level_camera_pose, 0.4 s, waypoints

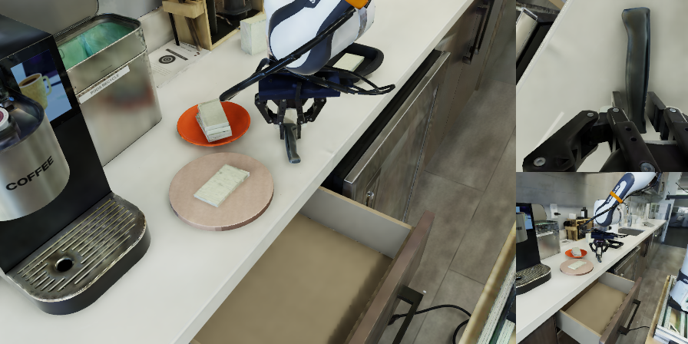R 39 577 732, 0 100 0, -100 0 0, 29. Camera 790, -3 68 73, 100 5 0
R510644433500600500400500500029

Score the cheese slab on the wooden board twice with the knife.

R510643433500600500400500500066
